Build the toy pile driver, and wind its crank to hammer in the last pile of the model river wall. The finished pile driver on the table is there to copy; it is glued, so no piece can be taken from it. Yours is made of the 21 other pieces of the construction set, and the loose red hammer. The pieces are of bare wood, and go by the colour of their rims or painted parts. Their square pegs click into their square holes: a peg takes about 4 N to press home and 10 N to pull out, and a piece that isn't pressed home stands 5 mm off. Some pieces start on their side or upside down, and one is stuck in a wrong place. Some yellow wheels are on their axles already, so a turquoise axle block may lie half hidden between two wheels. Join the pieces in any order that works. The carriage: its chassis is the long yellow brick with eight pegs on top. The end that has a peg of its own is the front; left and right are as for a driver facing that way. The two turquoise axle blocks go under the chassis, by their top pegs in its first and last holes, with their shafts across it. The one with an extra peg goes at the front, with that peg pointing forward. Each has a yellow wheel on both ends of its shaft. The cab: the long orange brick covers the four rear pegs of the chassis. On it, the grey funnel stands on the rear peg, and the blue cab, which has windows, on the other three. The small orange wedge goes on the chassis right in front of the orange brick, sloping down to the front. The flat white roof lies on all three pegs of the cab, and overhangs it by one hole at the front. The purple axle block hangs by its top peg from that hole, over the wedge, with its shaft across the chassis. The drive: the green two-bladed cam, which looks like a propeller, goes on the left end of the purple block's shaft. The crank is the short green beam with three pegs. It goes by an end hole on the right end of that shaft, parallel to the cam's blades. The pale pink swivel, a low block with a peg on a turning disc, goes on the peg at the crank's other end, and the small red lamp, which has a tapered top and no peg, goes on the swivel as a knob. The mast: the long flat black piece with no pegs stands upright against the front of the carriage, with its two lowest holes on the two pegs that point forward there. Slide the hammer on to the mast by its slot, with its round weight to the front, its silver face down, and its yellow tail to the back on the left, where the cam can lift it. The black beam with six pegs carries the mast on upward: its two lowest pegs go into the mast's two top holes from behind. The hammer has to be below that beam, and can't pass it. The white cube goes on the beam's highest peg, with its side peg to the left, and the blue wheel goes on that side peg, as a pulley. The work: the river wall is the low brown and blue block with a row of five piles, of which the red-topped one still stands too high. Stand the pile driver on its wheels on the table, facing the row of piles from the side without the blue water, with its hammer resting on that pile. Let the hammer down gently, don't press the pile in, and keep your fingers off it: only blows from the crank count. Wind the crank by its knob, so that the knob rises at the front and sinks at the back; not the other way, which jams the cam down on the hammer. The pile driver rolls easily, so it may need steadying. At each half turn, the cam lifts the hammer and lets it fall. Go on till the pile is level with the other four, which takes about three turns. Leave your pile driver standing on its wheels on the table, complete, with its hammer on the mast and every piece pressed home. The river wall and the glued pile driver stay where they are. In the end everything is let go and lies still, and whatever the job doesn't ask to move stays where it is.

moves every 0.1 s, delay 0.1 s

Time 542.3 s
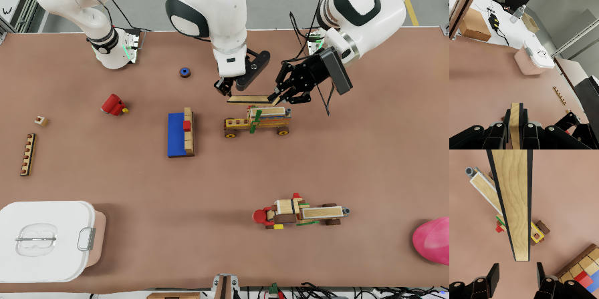C569 R499663370507600504436508424057e387580421 L524642343420544459440433544017e620561462

R501522499
R502528498
R504531497
R506527496
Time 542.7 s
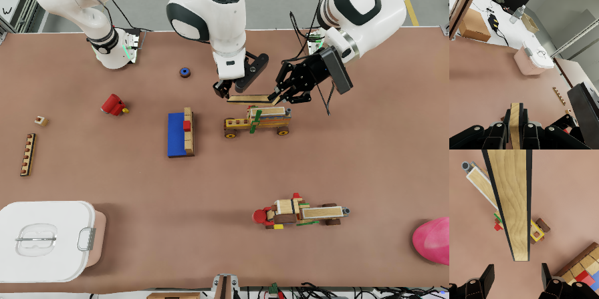C569 R498667371506600505436508424063e387580420 L524642343420543459441433544017e620561462

R507524496
R507521495497500499500
R507519495497500499500
R506518495497500499500
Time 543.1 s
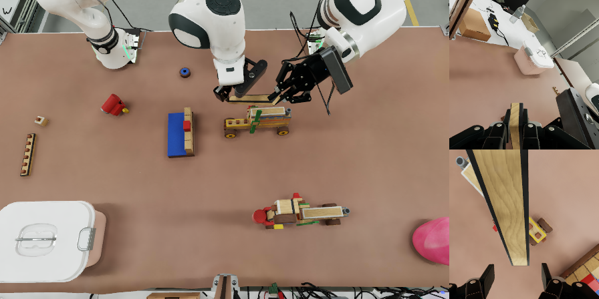C569 R498673371507600506436509424063e387581419 L524642344420543459441433544017e620561462

R506518494496500499500
R506518494496500499500
R506518494496500499500
R506516494496499499500
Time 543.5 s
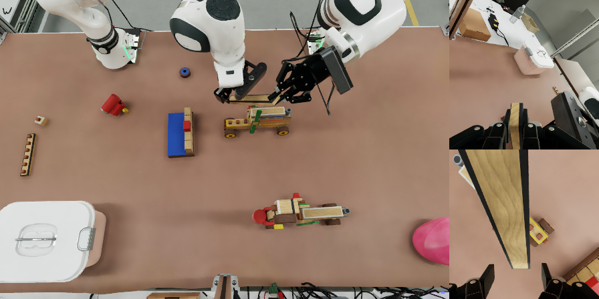C569 R498675372507600506435510424063e387581419 L524642344420543459441433544017e620561462

R506514493496499500500
R505512493496499500500
R506510493496499500500
R506509493496499499500
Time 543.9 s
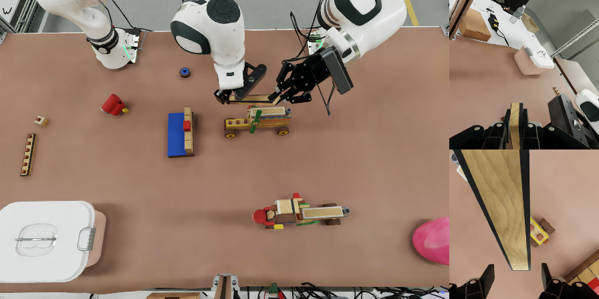C569 R498677372507600507436510424063e388582418 L525642343420543459441433544017e620561462

R506509492496500499500
R505509492496500499500
R504508494497500500500
R503506497
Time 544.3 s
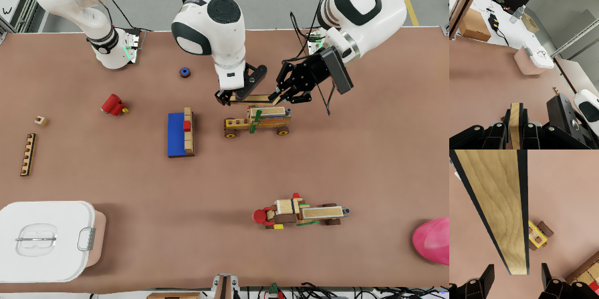C569 R499678370508600504436508424063e388582418 L525642343420543459441433544017e620561462

R502503499
hold
R500498499
R500497499
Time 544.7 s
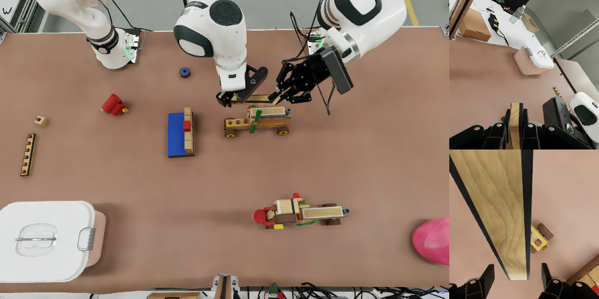C569 R500679370508600503436507424063e389583417 L525642343420543459441433544017e620561462

R500497499
R500497499
R499498499
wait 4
R499499502
R500498503
R500499503
R500499503
R499499503
R499499502
R499499502
R499499502
R499499502
R498499501
R498499501
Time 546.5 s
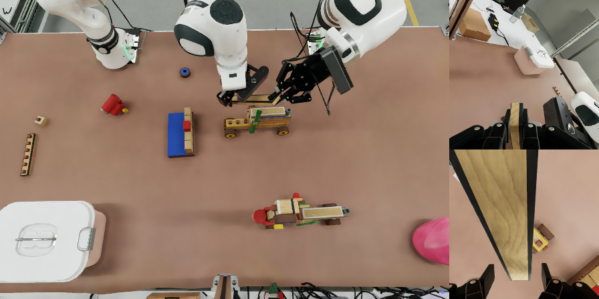C569 R500679370508600503436507424063e389583418 L524642344420543459441433544017e620561462

R498499500
R499499500
hold
R499500500500500500460
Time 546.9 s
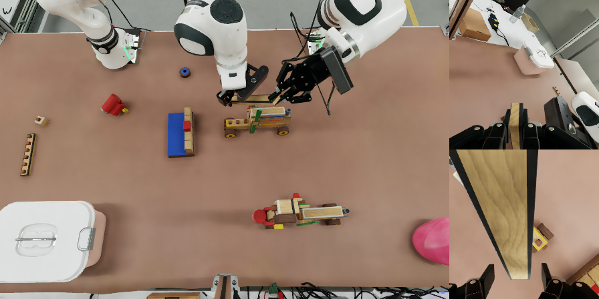C569 R500679371507600503436507424063e389583418 L525642343420543459441433544017e620561462

R500500500500500500460
R500500500500500500460
R500500500500500500460
R500500500500500500468
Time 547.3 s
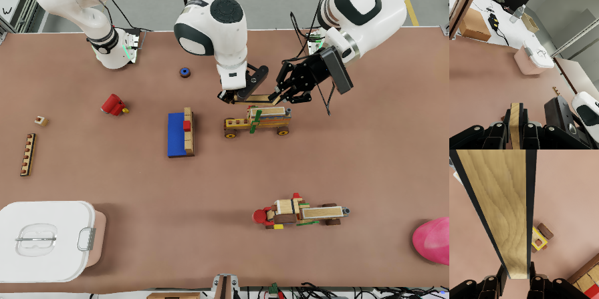C569 R500679370507600503436507424032e389583418 L524642344420543459441433544017e620561462

R500500500500500500468
R500500500500500500468
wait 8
L500500500
L500500501
L500500501500500500533
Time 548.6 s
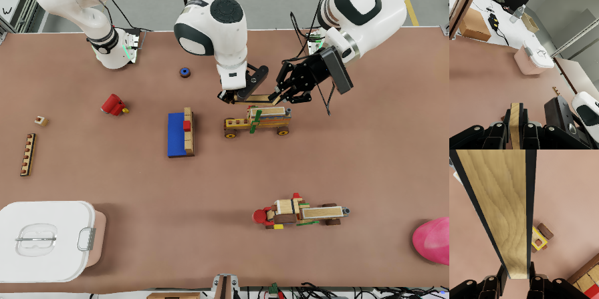C569 R500679370507600503436507424032e389583418 L524642344420543459441433544017e620561462

L500500501500500500533
L500500501500500500533
L500500501500500500521
L501500501500500500509
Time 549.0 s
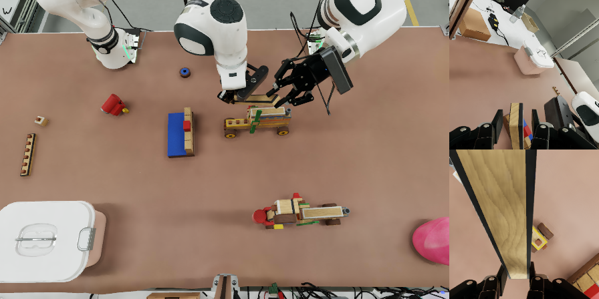C569 R500679371507600503436507424032e389583418 L524642344420543459441433544045e620561462

L501500500
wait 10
L505497504
L511495506
L516492509
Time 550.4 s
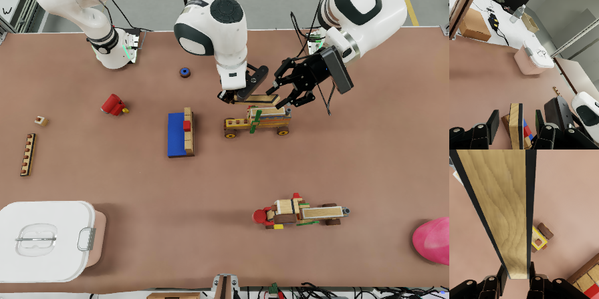C569 R500679371507600503436507424032e389583418 L525641344420544459440433544050e621561463

L520490512
L523489514499502499500
L524489516498503498500
L528495518495507495500
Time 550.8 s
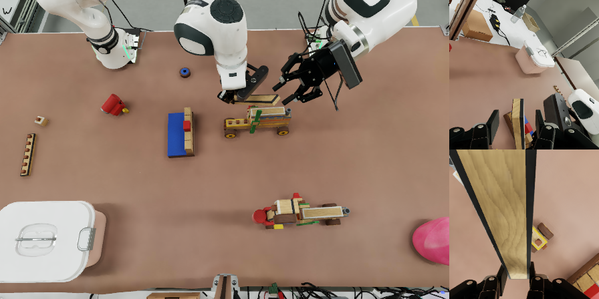C569 R500679371507600503436507424032e389583418 L530639346421545459440434545050e624562468

L531501519493510493500
L534513520491513490500
L536522520490515489500
L527520516491512491500
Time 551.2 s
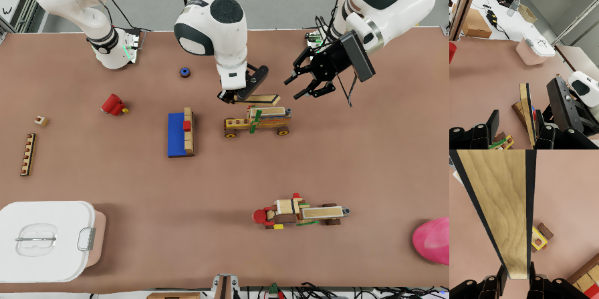C569 R500679371507600503436507424032e389583418 L539640351421549464439443555050e628563474

L525524514490513492500
L524527514489514492500
L522527512490513493500
L524530511490514493500
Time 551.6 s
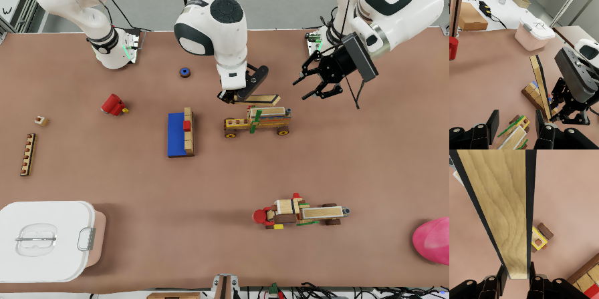C569 R500679371507600503436507424032e389583418 L548650356422555471443455568050e629563477

L524532511489514492500
L522532510489514493500
L522535509489514493500
L522538509489515493500
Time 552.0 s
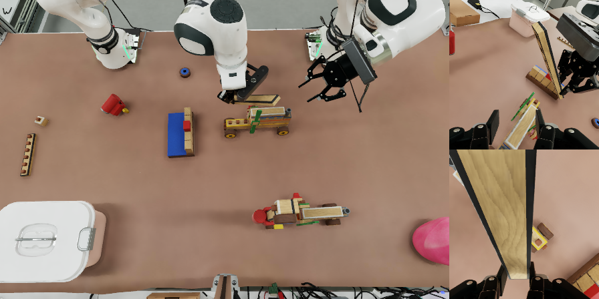C569 R500679371507600503436507424032e389583418 L554658359422558475448465578050e630563476

L521538507490515493500
L520542505490516492500
L520546503490516492500
L518544501491515493500
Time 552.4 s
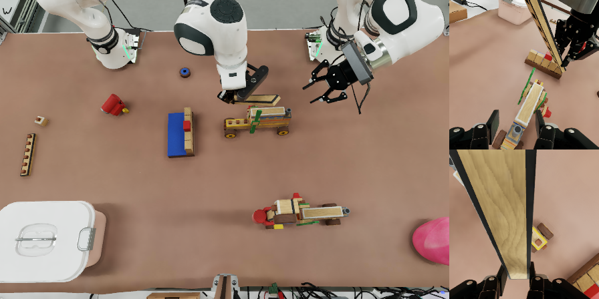C569 R500679370507600503436507424032e389583418 L561669364424562481460478589050e630563474

L517547501491516493500
L516549501491518492500
L513544500492516493500
L509545499492517493500
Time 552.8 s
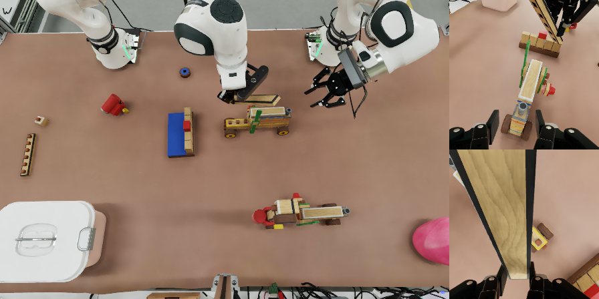C569 R500679370507600503436507424032e389583418 L565679367425565486471488595050e628562468

L505542497492517494500
L503537495493515494500
L498533491494513495500
L494528490495511496500
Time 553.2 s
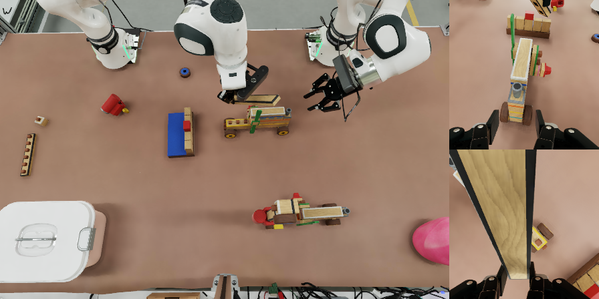C569 R500679370507600503436507424032e389583418 L567690370428569492486497599050e625561459

L491525489496509497500
L489522489497508497500
L489519489497505498500
L488518489498504499500
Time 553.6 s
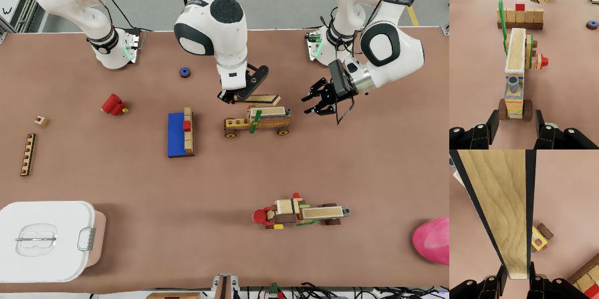C569 R500679370507600503436507424032e389583418 L566694370429570496493499600050e622562454

L489517489
L488516488
L488516487
L489514487
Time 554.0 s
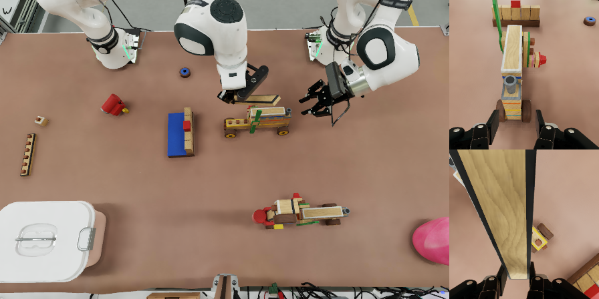C569 R500679370507600503436507424032e389583418 L564697370429571498496499600050e621562450

L492512488
L494510488
L495509488
L495509488
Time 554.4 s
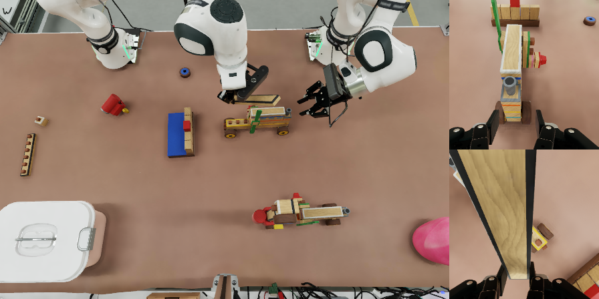C569 R500679370507600503436507424032e389583418 L563698370429571499496498600050e620562448

L495509488
L496509490
L498508492
L499505495
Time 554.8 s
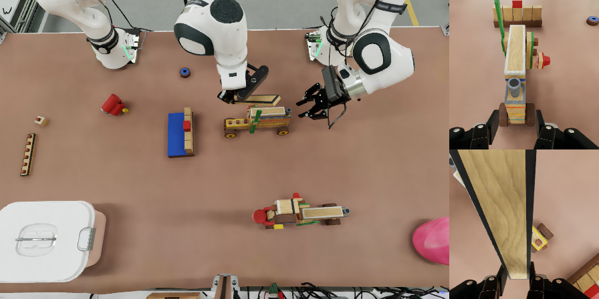C569 R500679370507600503436507424032e389583418 L562699368429570497496500600050e619563446

L500502497
hold
L501497501
L501496502
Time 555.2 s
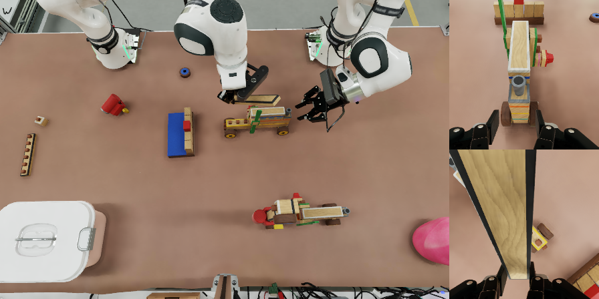C569 R500679370507600503436507424032e389583418 L561701367430571497496500600050e617563444

L501496502
L501496502
L501496502
L501496502
L501496502
L501496502
L497500502499499500515
L493505502500499500515
L489510503500499500514
L486515503
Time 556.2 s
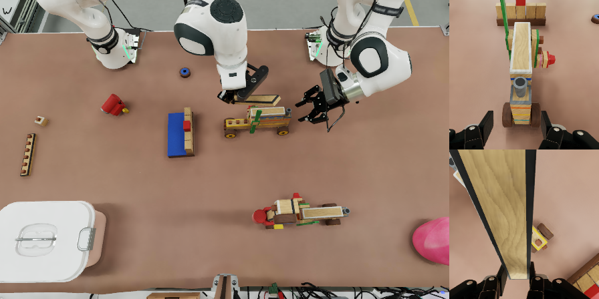C569 R500679370507600503436507424032e389583418 L561701366429570496495501600064e617563444

L484519502
L484524501
L488523500
L489524499
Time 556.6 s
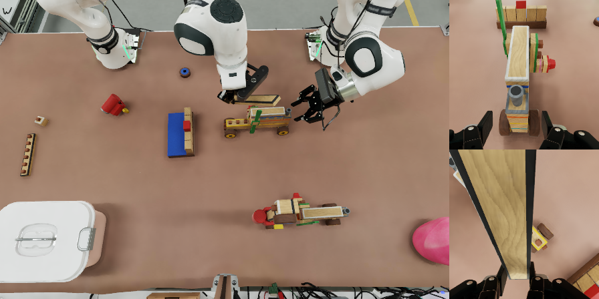C569 R500679370507600503436507424032e389583418 L556702368428570495494502600065e616563443

L489522496
L488521495
L489520495
L489520495
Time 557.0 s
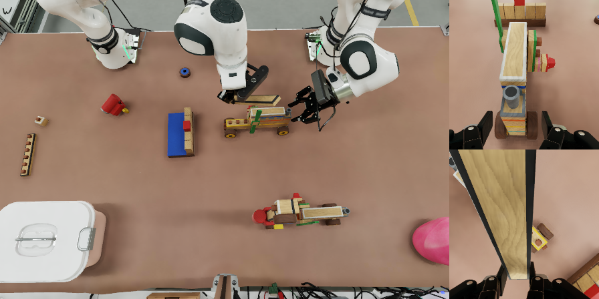C569 R500679370507600503436507424032e389583418 L555705368428570495494501600065e614564441

L490520495
L489520495
L491518495
L492517495
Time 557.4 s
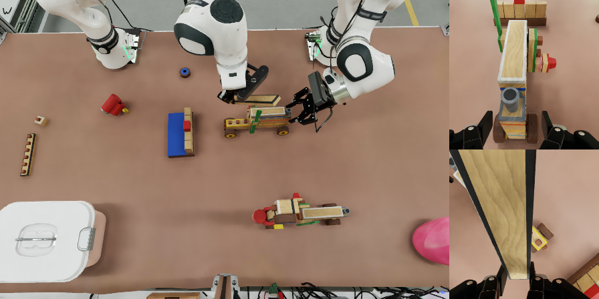C569 R500679370507600503436507424032e389583418 L553706368429570495494501600065e612565439

L493516495
L494515495
L494514496
L495514496
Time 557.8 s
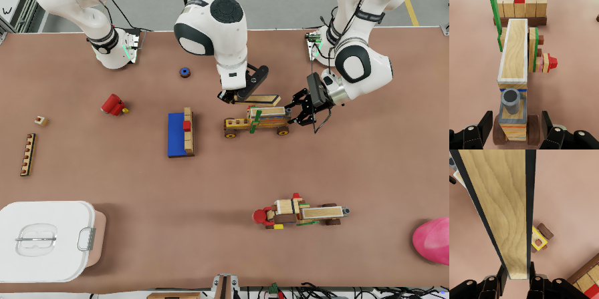C569 R500679370507600503436507424032e389583418 L552707367429570495494501600065e611565437

L495514497
L496513497
L497510498
L499506498
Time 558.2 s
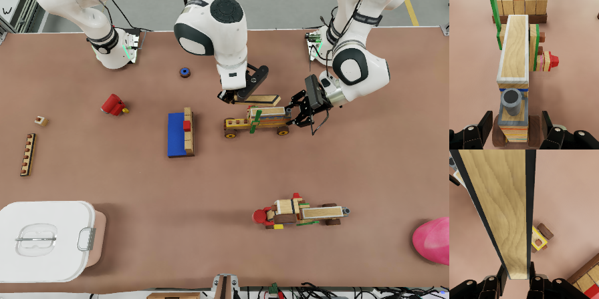C569 R500679370507600503436507424032e389583418 L551710367429571496495501600065e610566435

hold
L501498500
L501496501
L501496501
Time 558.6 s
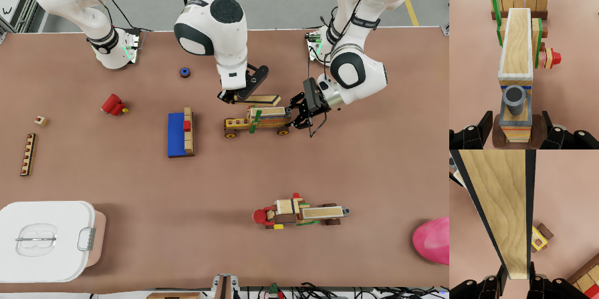C569 R500679370507600503436507424032e389583418 L551712366430571497495500600065e609567433

L501496501
L501496501
L501496501
L501496501
L501496501
L501496501
L501496501499500501460
L501497502499500501460
L501498502500500500460
L502499503500500500460
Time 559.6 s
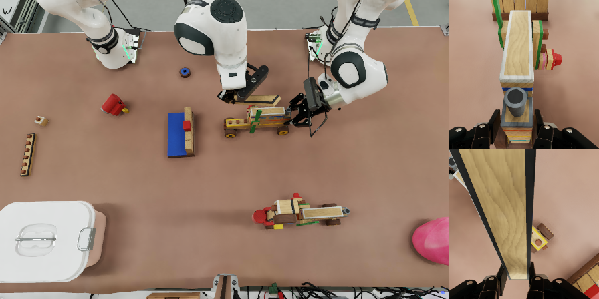C569 R500679370507600503436507424032e389583418 L550711366429571496495501600040e609567433

L501499502500500500468
L501499502500500500469
L500499502500500500469
hold
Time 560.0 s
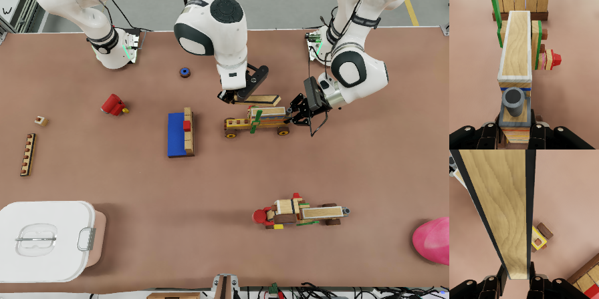C569 R500679370507600503436507424032e389583418 L551711366430571496495501600033e609567434

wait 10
L502500500
L506500500
R499503500500498498490 L511500500
R497507501500496496490 L516500501
R495507501499494493490 L520500500
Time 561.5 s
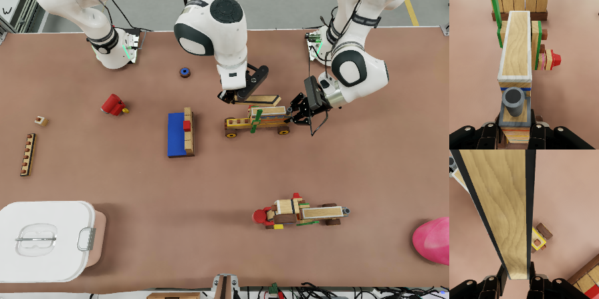C569 R500679371508600503436507424032e388583418 L551711367430571496495501600032e610566434

R492505501499492492490 L523500500
R489501501499491491490 L524500500
R487496502499490491490 L524500499
R487494504499490491490 L522499499
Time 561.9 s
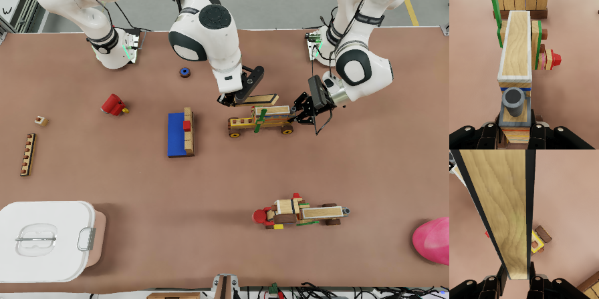C569 R500682370516599502442511419032e385582417 L556711368430571495494501600032e611566435

R487493505499490491490 L520499499
R488494506499490491490 L516499498
R488495505499490491490 L512499498
R489497505498490491490 L509499498
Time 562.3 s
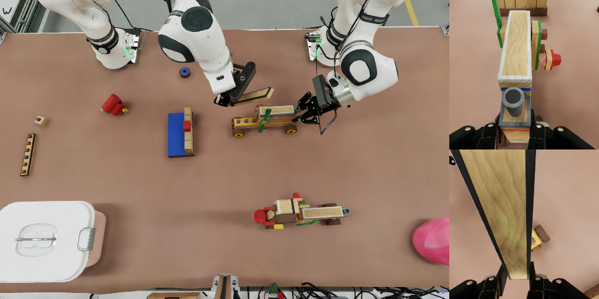C569 R499681370525597502451515414032e380579418 L559711368430571495494501600032e612566436

R489499504498490491490 L508499498
R489501503497491491490 L508499498
R489503503497491491490 L507500498
R489506502496491490490 L504500499
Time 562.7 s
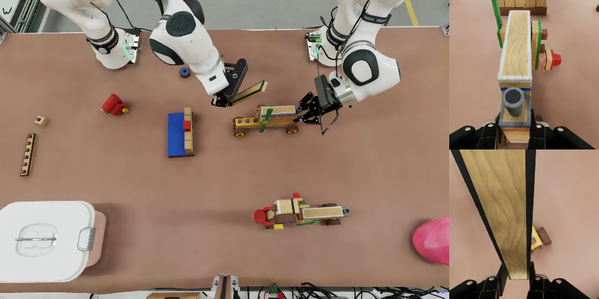C569 R497683371535594503463516409032e374577418 L561711367430571495495502600032e613566436

R489508502496490490490
R489513502496490490490 L498500499
R490517502496489489490 L497500499
R493523502496489487490 L497500499
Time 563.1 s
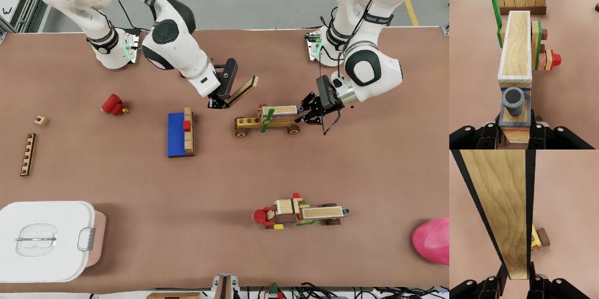C569 R494686371542591501473514405032e371577417 L562711367430571495495502600032e613566435

R496529502496488486490 L498500499
R498536502495488485490 L498500499
R500540502495487484490 L498500499
R501543500494488485490
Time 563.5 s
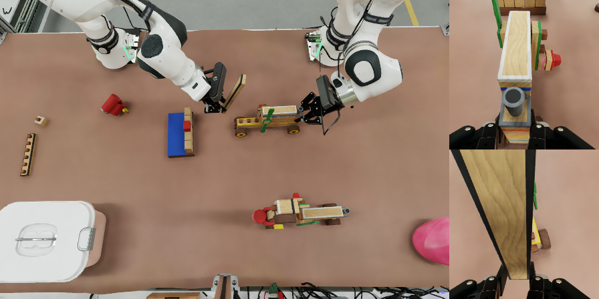C569 R491695372553585501485510402032e366580411 L562711367429571496495501600032e613566435

R502544499494489486490
R503533498496492489490
R505529498496493490490
R506525498496494492490
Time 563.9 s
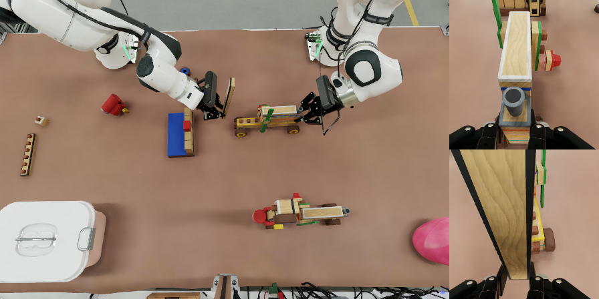C569 R490706372563578502495506400032e363590401 L561710367429571496495501600032e613566435

R506521497496495493490
R506521498496495494490
R507519498496495494490
R507518497496496495490
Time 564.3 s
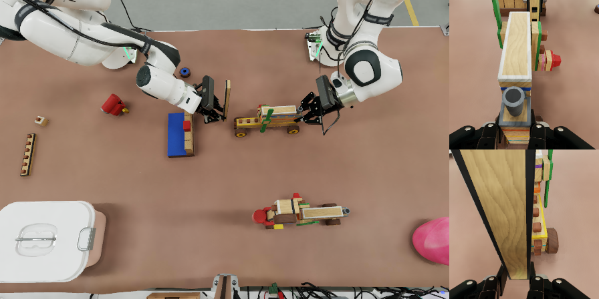C569 R490712373568573503501503400032e361599395 L561710367429571496495501600032e613566435

R507515496496497496490
R508514495497497497490
R508513495497498498490
R509513495
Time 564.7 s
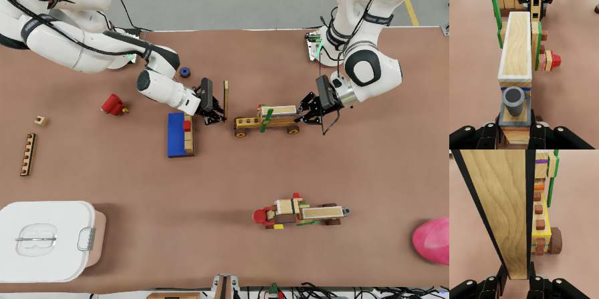C569 R490715373570571503503501400032e361602392 L561710367429571496495501600032e613566435

R509514495
R508512495
R507510495
R505507495
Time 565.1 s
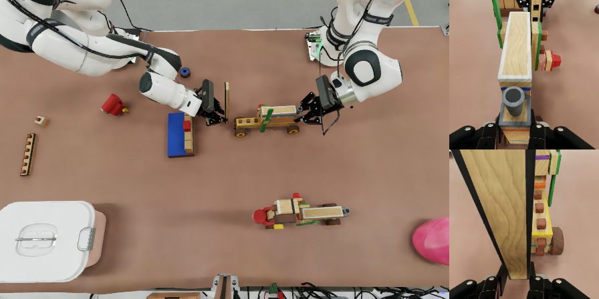C569 R492717373571571503503501400032e363604391 L561710367429571496495501600032e613566435

R504506495
R504506495
R504506495
R504505496
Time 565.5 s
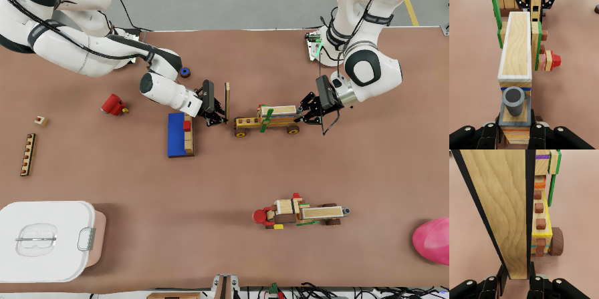C569 R492718373571571502503500400032e363605391 L561710367429571496495501600032e613566435

R503504497
R502502499
hold
hold
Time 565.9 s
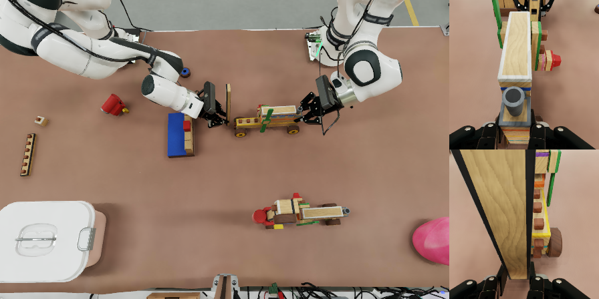C569 R493719372571570502504499400032e364606390 L561710367429571496495501600032e613566435

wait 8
R499499498
R499500496
R500500494
R500501493
R499502492
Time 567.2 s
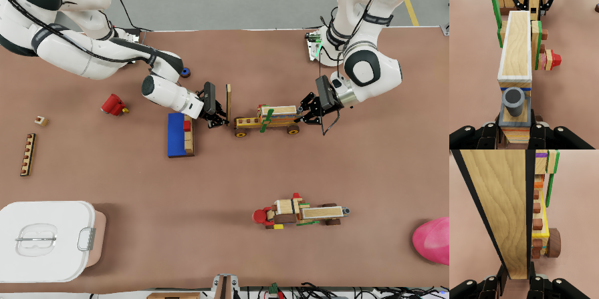C569 R493719371571570502504499400032e364607390 L561711367430571496495501600032e613566435

R499503493
R499504493501499500490
R499505493
R499506493
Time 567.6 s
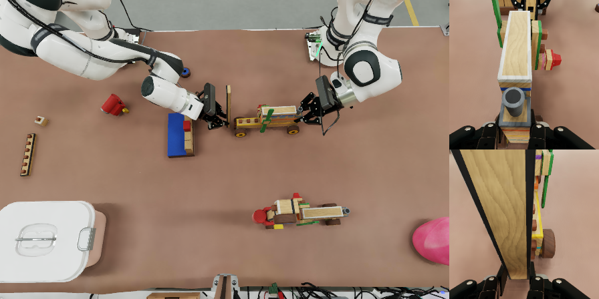C569 R493719369571570501503498400032e364607390 L561711367430571496495501600032e613566435

R500506493
R501506493
R501505494502499499490
R502505494
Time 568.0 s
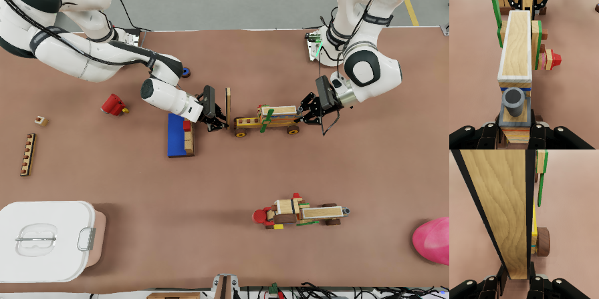C569 R493719367571570501503498400032e363608389 L561711367430571496495501600032e613566435

R502505494
R503504495
R504504495502499499490
R505503497
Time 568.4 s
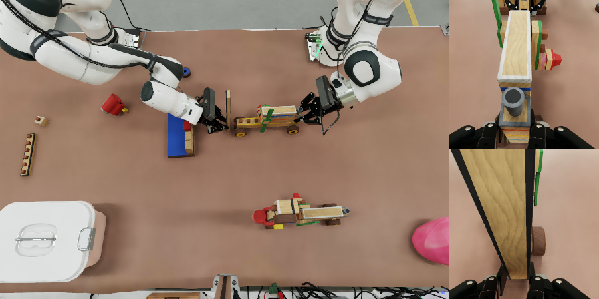C569 R493720365572570500503498400032e363610389 L561711367430571496495501600032e613566435

R507503499
R508502500
R509502501
R509502502
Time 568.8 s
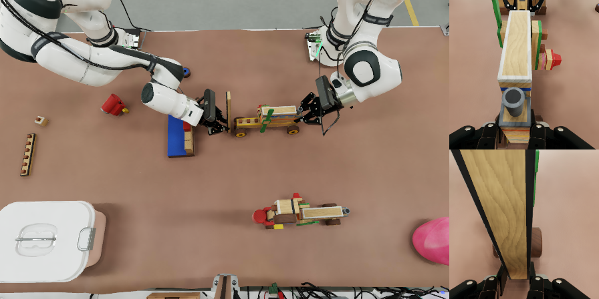C569 R494720364572569500503498400032e363611388 L561711367430571496495501600032e613566435

R509502502
R508503503
R507503502
R505503502
